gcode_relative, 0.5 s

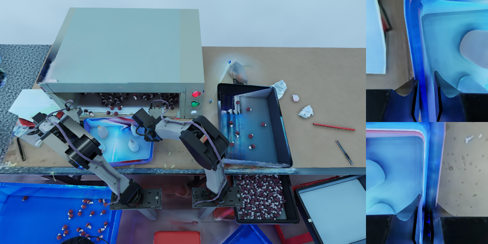R 277 116 25, 48 15 -87, 1 -99 -17, 10. L 271 428 28, 48 -21 -85, -6 -98 20, 17. Camera -159 -4 926, 50 -3 -87, -3 -100 2

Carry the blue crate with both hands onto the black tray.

T1 G91 G1 X-4.8 Y-0.5 Z38.9 A-0.1 B-0.4 C-0.1 S0.0
T2 G91 G1 X-5.7 Y-1.0 Z37.5 A0.0 B0.0 C0.0 S0.0
